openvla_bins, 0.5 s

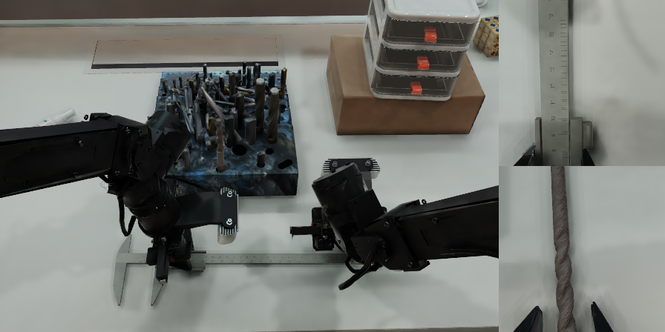R 141 86 867, 1 -2 100, 100 0 -1, 32. L -90 130 823, 29 64 71, 0 74 -67, 29. Camera 718, 1 -66 -75

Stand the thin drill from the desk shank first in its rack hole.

128 128 129 128 127 129 0 128 129 127 127 128 128 53
